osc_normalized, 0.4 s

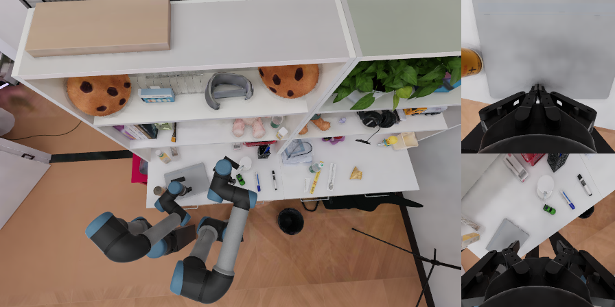R 332 -224 330, 0 2 -100, -68 -73 -1, 85. L 316 70 36, 0 0 -100, 16 -99 0, 1. Camera 123 -230 1553, 27 -4 -96, -14 -99 0

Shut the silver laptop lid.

[0.000, 0.000, 0.000, 0.000, 0.000, 0.000, -1.00, -0.004, 0.004, 0.016, 0.000, 0.000, 0.000, 1.00]
